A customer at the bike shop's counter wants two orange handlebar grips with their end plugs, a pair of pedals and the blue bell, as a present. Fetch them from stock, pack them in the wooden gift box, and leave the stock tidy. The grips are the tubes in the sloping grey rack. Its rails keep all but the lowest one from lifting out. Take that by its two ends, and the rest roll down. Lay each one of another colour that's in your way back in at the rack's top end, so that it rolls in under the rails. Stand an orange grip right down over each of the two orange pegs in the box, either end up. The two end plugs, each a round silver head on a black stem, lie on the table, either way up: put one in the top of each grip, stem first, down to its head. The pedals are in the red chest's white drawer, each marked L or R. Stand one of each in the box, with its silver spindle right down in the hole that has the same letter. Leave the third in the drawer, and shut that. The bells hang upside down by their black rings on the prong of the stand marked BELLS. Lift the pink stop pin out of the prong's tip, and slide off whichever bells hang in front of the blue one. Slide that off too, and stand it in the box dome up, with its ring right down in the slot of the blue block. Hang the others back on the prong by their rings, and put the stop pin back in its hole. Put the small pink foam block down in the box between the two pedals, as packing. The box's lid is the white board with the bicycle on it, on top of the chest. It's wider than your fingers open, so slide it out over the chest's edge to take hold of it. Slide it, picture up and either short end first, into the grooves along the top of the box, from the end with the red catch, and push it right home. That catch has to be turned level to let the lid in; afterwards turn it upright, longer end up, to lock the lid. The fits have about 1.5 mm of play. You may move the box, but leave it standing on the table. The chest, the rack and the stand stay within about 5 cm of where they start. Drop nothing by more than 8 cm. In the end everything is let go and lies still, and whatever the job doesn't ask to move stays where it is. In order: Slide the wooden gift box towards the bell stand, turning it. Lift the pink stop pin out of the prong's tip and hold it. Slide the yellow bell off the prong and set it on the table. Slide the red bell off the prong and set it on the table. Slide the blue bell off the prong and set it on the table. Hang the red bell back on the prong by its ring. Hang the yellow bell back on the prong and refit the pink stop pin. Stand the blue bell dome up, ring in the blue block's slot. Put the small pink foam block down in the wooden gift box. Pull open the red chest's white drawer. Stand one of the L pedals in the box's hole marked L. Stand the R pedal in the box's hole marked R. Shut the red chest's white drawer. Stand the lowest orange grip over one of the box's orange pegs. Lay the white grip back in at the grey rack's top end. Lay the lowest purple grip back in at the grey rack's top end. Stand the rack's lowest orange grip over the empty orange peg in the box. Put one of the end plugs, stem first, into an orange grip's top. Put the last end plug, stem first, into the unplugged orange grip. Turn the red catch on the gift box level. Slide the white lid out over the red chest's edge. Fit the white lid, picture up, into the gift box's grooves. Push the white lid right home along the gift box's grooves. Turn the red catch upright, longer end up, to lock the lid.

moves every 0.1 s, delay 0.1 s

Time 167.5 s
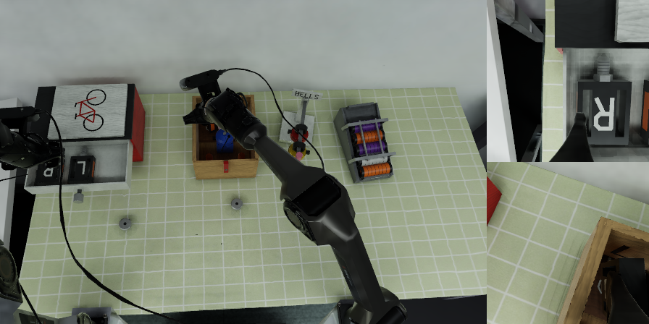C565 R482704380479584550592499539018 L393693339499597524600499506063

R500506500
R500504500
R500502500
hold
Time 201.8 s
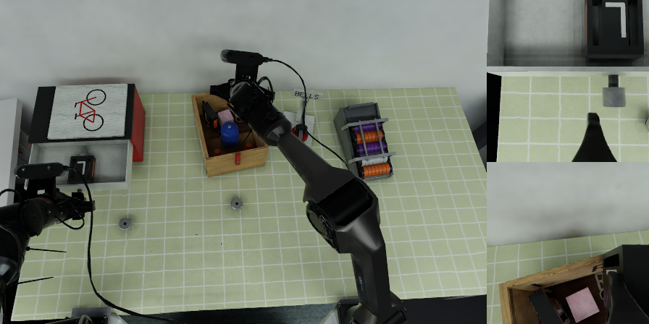C565 R502688386496575566600508496018 L410697316498590543600500506045

R503509484491497496490
R503509483490497496490
R503508485491497496490
R503504488493498497490
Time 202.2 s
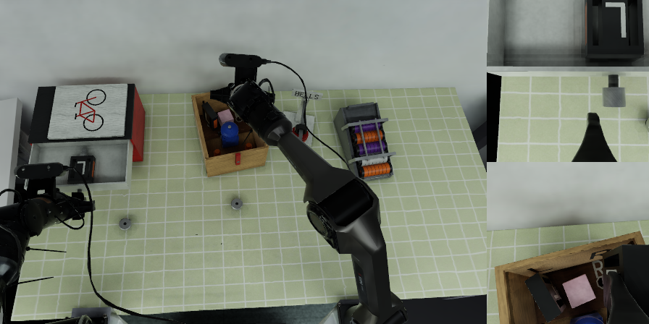C565 R502689383496579562600505499018 L410697316498590543600500506045

R503502492495499498490
R502499494497500499490
R502505497496499498490
R501511499495498498490
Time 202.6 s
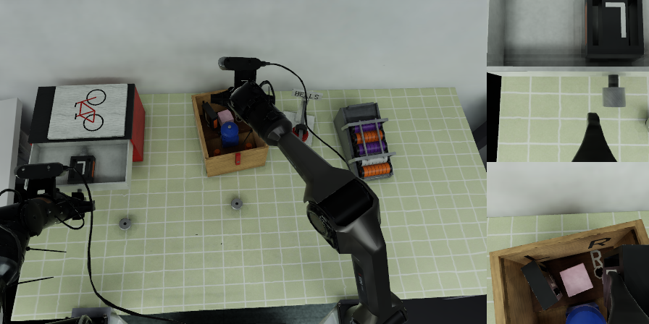C565 R503691381497581558600503501018 L410697316498590543600500506045

R500517501493497497490
R500523501492497496490
R501519499493498496490
R501518499494499497490
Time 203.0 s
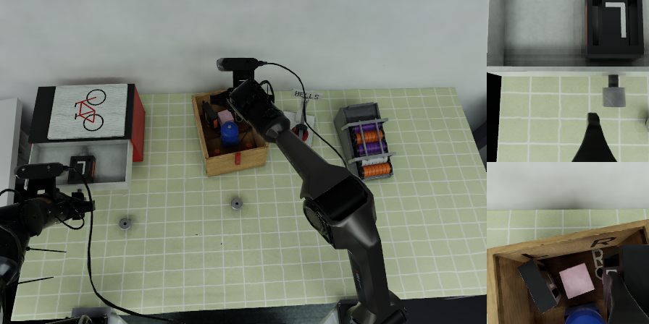C565 R502694382497583555600501504018 L410697316498590543600500506045

R500515499495499498490
R500512499496499499490
R501512499496500499490
R501511499497500499490
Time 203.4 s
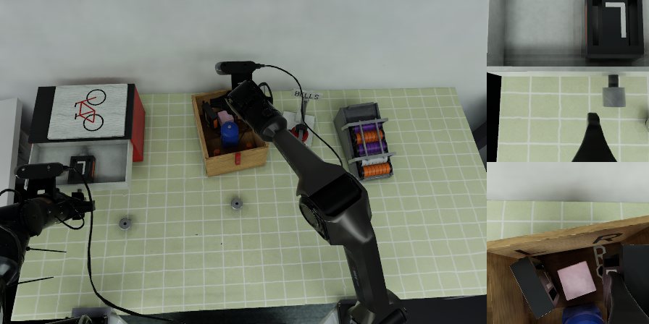C565 R502699383498585552600499506018 L410697316498590543600500506045

R500511500
R500509499
R500509500
R500510500
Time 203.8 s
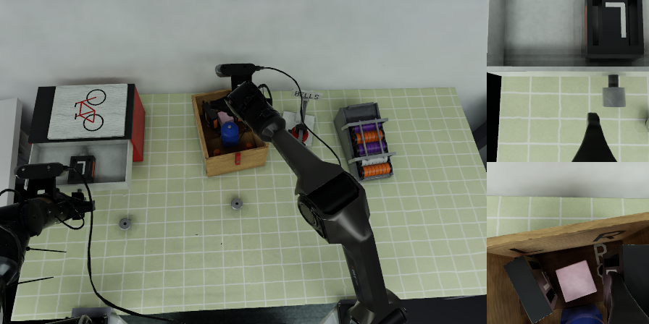C565 R502701383498586551600499506018 L410697316498590543600500506045

R500509500
R501508499
R501507498
R501506498
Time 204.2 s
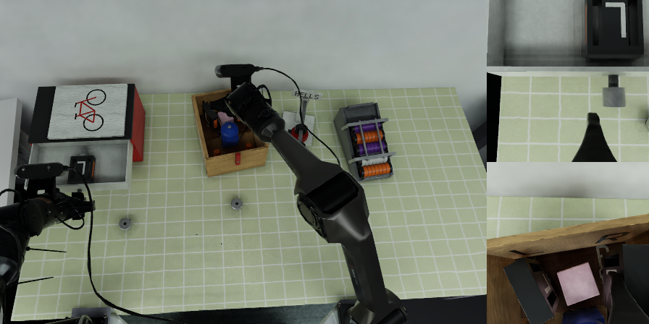C565 R502702384498586551600499506018 L410697316498590543600500506045

R501505498
R501505498
R501505498
R501504498
R501504498
R501503498
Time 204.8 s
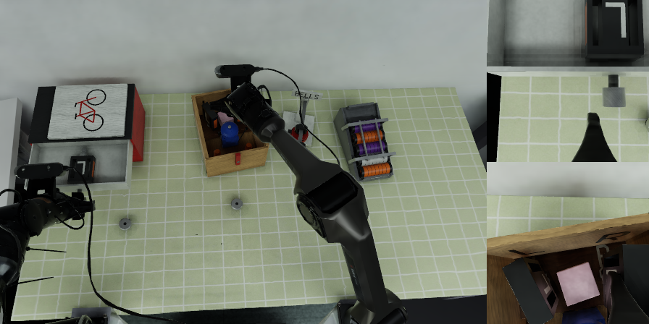C565 R502703384498586551600499506018 L410697316498590543600500506045

R501503498
R501503498
R501503498
R501503498
R501503498
R501503498
R501502498
R501502498
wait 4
R501496501
R502491503501500500490
R502489504
R501488505503500501490
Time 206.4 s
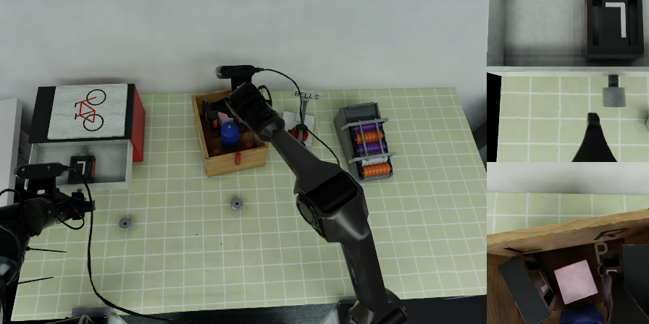C565 R502703383499587550600498506018 L410697316498590543600500506045

R500489505503500501490
R499491504
R499491503
R498491504
R498491504
R498491503
R499491503
R499492503
R499492503
R499492503
R499492503
R499492503
R499492503
R499493503
R499493503
R499494502
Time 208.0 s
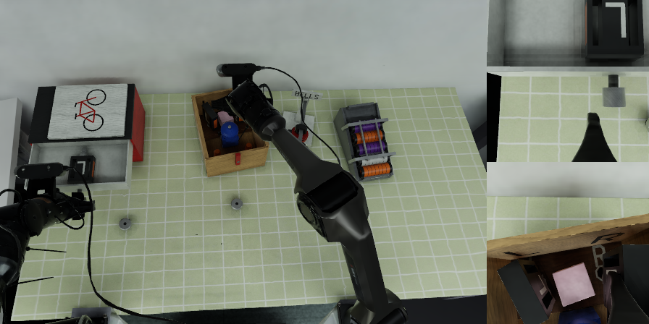C565 R503702384499586550600498505018 L410697316498590543600500506045

R499494502
R499495502
R499495502
R499494502
R499495502
R499495502
R500496501
R500496501
R500496501
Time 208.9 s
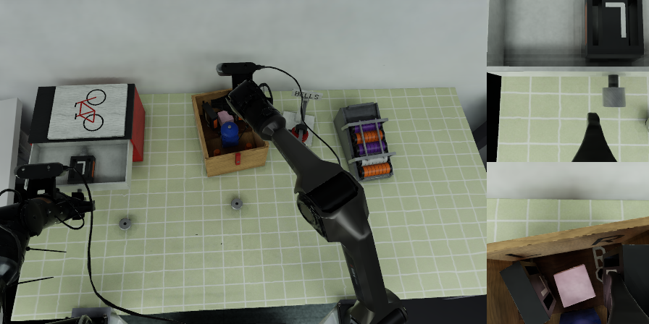C565 R503702384498586551600499505018 L410697316498590543600500506045

R500497501
R500497501
R500497501
R500499502
R499501502
R499501503501499501490
R499502503
R500502503
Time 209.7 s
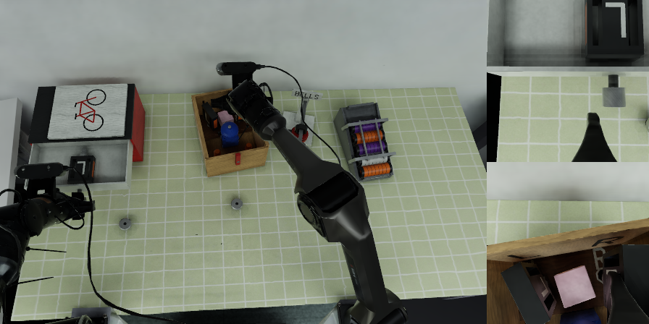C565 R503701385498586552600499506018 L410697316498590543600500506045

R500503501
R499505500
R499506500
R499508499
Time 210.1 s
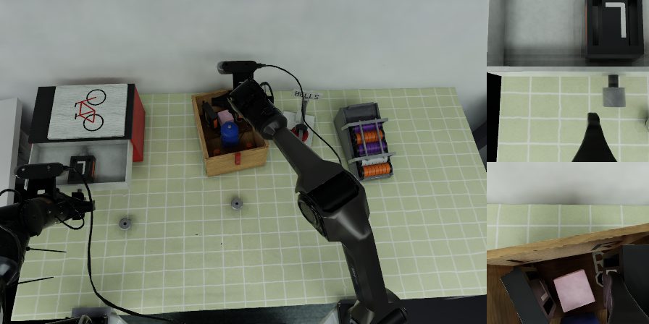C565 R503701385497585552600500506018 L410697316498590543600500506045

R499509499
R499511499
R499511500
R499512500
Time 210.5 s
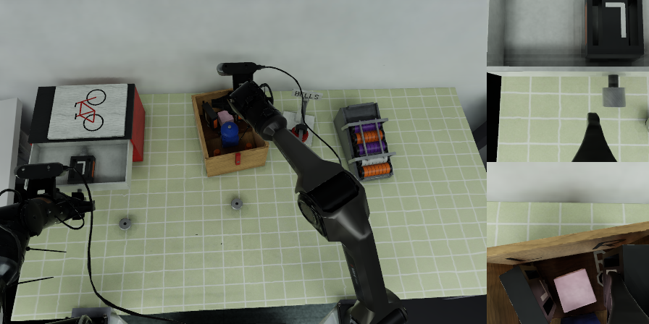C565 R503702385497585552600500506018 L410697316498590543600500506045

R500514500
R500513500
R500514500
R500514500
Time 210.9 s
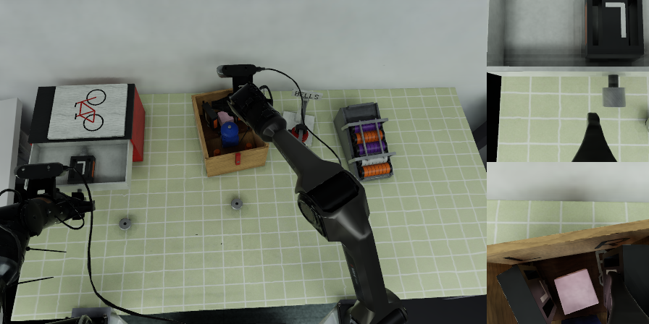C565 R502704385496585552600500506018 L410697316498590543600500506045

R500513500
R500511500
R500510500
R500509500
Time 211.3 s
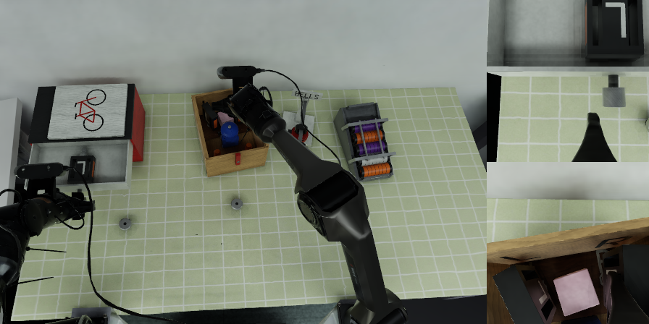C565 R502705385497585552600500506018 L410697316498590543600500506045

R500508500
R500508500
R500508500
R500508500
R500508500
R500507500
R500505500
R500502500
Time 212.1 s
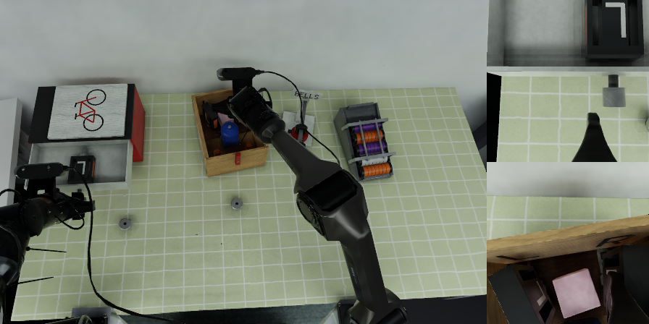C565 R503707385497585552600500507018 L410697316498590543600500506045

hold
hold
hold
R500500500500500500514 L500508505
R500500499500500500506 L500516509
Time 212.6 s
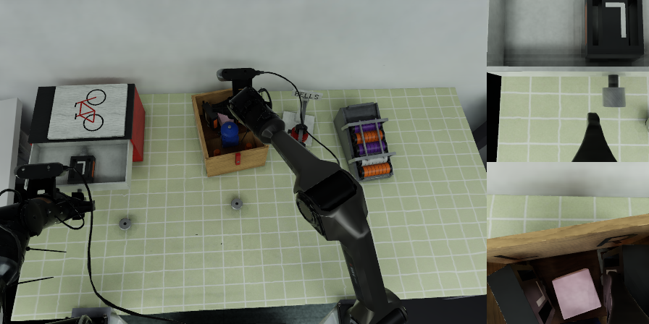C565 R502707385497585552600500507018 L410697316498590543600500506045

L500522512
L500524512
L501520510
L502516508
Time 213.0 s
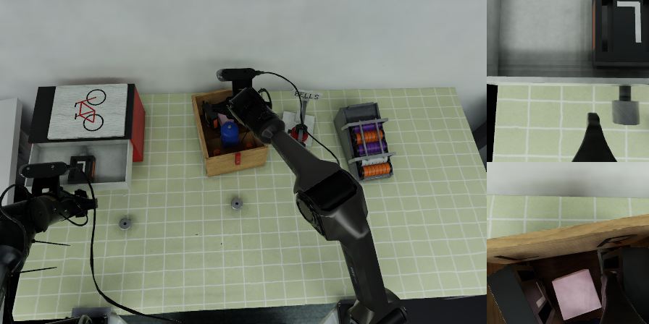C565 R502708385497585552600500507024 L409702319497590544600500507045

R500488499 L502510505
R500477499 L502506503
R502464499 L503504501499501500467
R503454498 L503503500499501500467
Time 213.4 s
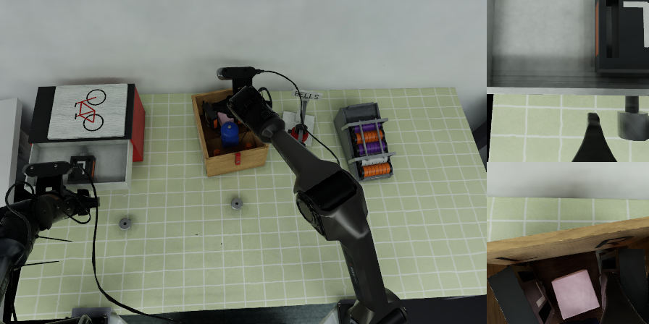C565 R503705385497585552600499506024 L409705321497590544600500507038

R503459497 L502503500499500500481
R516465497499499500540 L501503500499500500493
R528472497499498499540 L500503500499500500493
R537474498499498498540 L500503500499500500493
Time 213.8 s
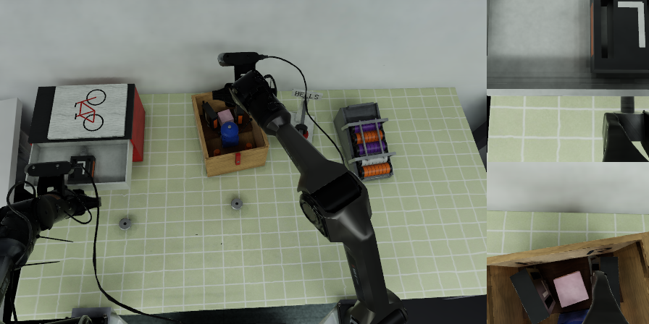C565 R505693386497585553600499507047 L410705321498590544600500506020

R528483498499499499540 L500503500
R529488496498498498531 L501503500
R532492493497498498515 L501503500
R539491492496497498500 L500503500
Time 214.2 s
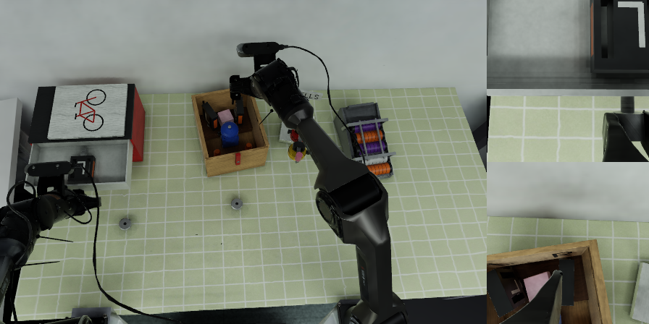C565 R515687386498585553600498508099 L410705321498590544600500506020

R530491495498498499500 L500503500
R530492495498498499500 L500503500
R532495492497497498500 L500503500
R538496490497497498500 L500503500
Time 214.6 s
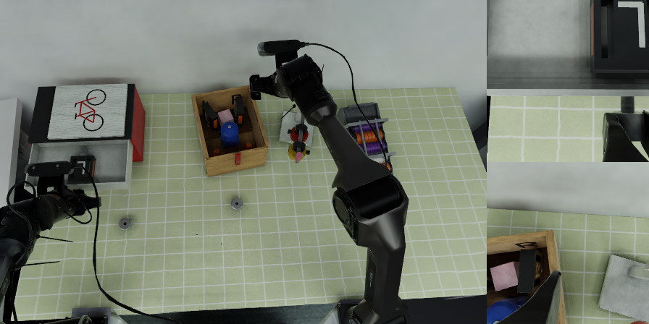C565 R527685385499587550599495510100 L410705321498590544600500506020

R529496493498498499500 L500503500
R529498492498498499500 L500503506
R530500490497497500500 L499503513
R536502487496497499500 L499502517
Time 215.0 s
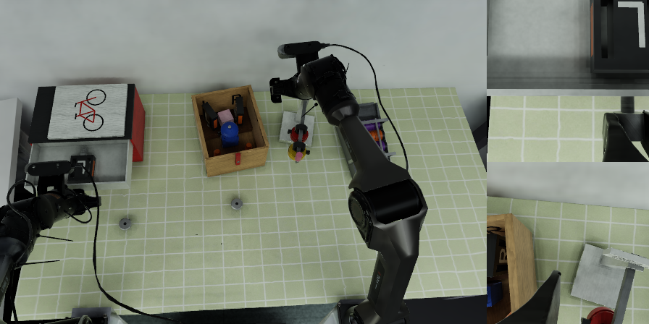C565 R537685383501588547599493511100 L410705321498590544600500506020

R528500491498498500500 L500502513
R528501489498498500500 L500502514
R528503487498497500500 L499502517
R534506484497497500500 L499502520
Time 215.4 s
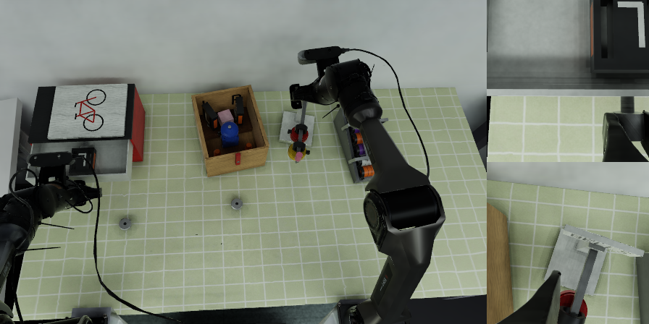C565 R550686379501590543599492513100 L410705327498590544600500506020

R525504488497498500500 L500502515
R525505486497498500500 L500502515
R526507483497498501500 L500502517
R531510479496498501500 L499502520
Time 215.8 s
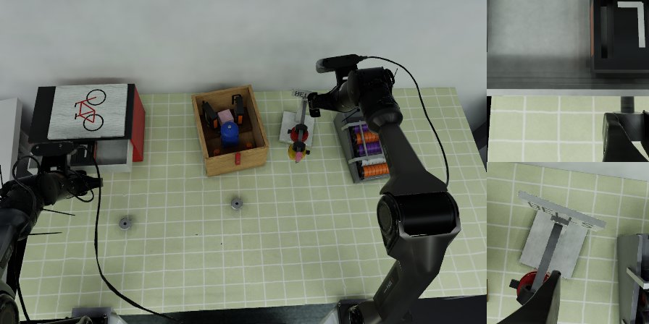C565 R560689374502592540599492515100 L409705332498590544600500506020

R523507485498498501500 L499502515
R522508484498498501500 L499502515
R523510482498498501500 L500502516
R528513477497498502500 L500502519
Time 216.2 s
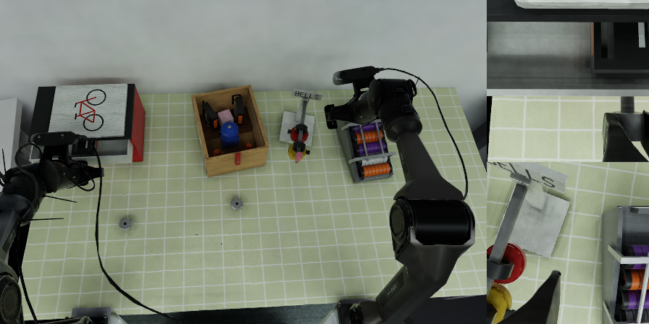C565 R569692369501593536598492516100 L409705338498590544600500506020

R521509483498498502500 L500502514
R519511482498498502500 L499502513
R519512479498499502500 L499502512
R523516475498499502500 L500502514
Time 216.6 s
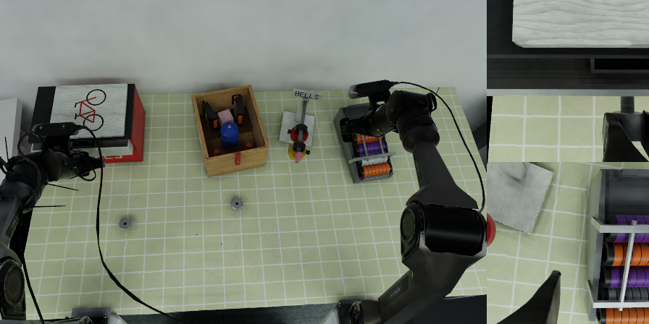C565 R578697362500595532598494518100 L409705344498590544600500506020

R517512481 L500502510
R516513481499499502500 L500502507
R516515478499499502500 L500502506
R516515478499499502500 L500502506
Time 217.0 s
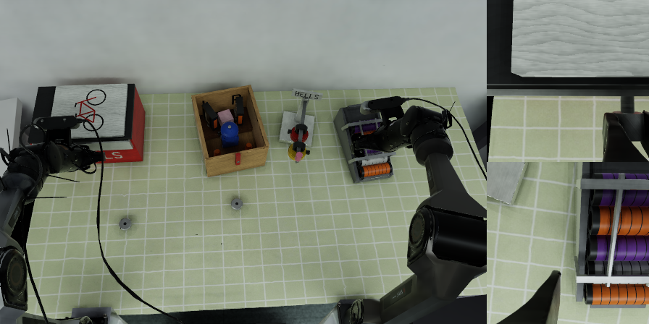C565 R586702354498596529598496518100 L409705347498590544600500506020

R514516478499500502500 L500502507
R513516479499500502500 L499502507
R509513483 L500502505
R506510488 L500502505
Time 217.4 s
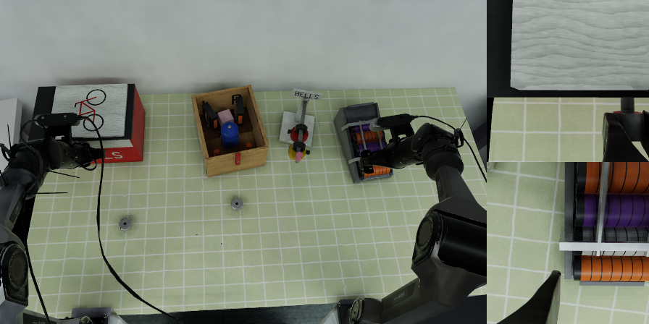C565 R591708346497596526598498518100 L408705349498590543600500505020

R502504495 L499502505501499500525
L499502505501499500525
R499498501 L500500504501500500516
R499498501 L500498502
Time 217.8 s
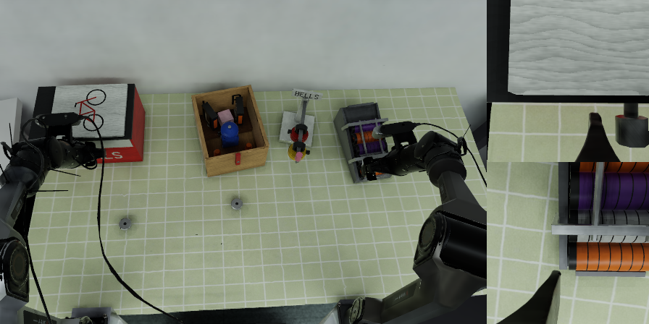C565 R593710344497596526598498518100 L408706349498590543600499506042

R499498500 L500497502
R499499500 L500497502
L501497502
L501490497
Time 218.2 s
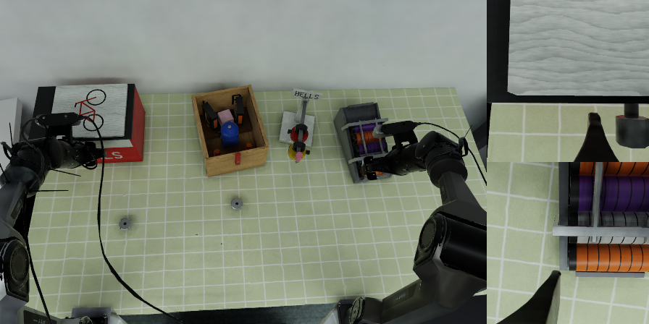C565 R593709344496596527598499518100 L408706349498590543600499506043

L501484493
L501482491
L501483489
L501486489
L501488489
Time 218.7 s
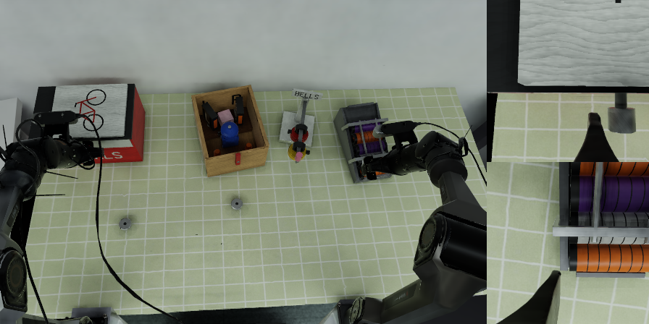C565 R592709344496596527598499518100 L409701348498590544600499506043

L500490490
L500491491
L500491491
L499491491
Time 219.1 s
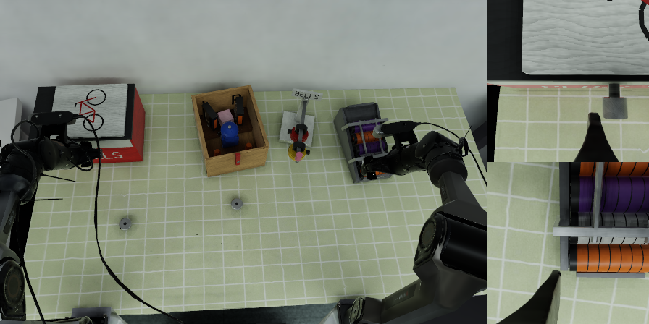C565 R592709344496596527598499518100 L409699346498590544600499506043

L499492492
L499494494
L499496495
L499497496
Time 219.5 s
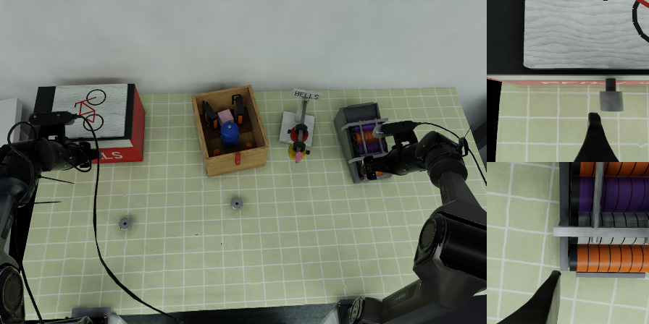C565 R592709344496596527598499518100 L409697345499590544600499505043

L498498496
L498498497
L499498497
L499498498
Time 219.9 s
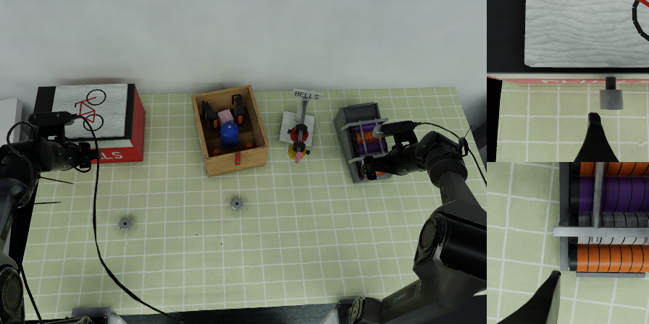C565 R592709344496596527598499518100 L409697344498590544600499505043

L499498498
L499498498
L499498498
L499498498
L499498499
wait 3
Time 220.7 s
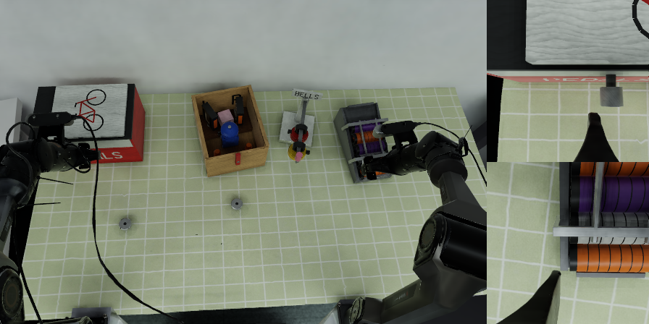C565 R592709344496596527598499518100 L409696344498590543600499505043

hold
R499507502 L507495499501504500516
R499514504 L515490499501509500516
R499519507500500501500 L527484497502517500509
R499522509 L537479496502522500500
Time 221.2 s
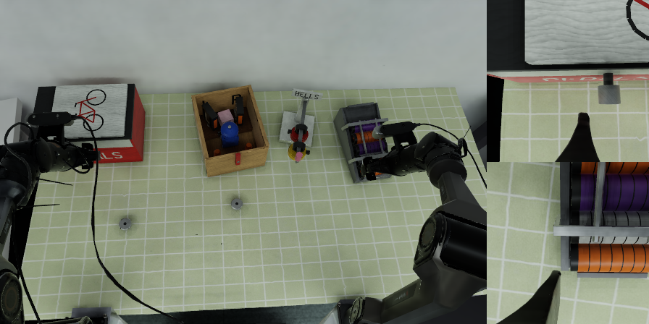C565 R592711344496596527598499518100 L410695343499590544600500501059

R499522508 L542475496504525499500
R499521508 L543474495505525498500
R499518507 L543474494505525498500
R499516507 L543474492506525498500
